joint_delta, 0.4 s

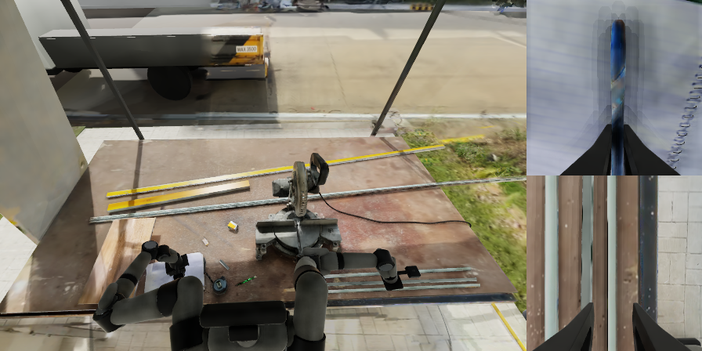R joints -35 -6 97 -96 -45 68 -10, 194 -619 111, -1 -48 -88, -100 2 0, 25. L joints -10 73 -21 -99 -40 -61 -64, 314 345 38, -20 -8 -98, -39 92 0, 8. Camera -119 -39 1187, 68 -3 -73, -6 -100 -1

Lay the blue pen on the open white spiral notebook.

R500500500500500500500501 L497500502498502503493493
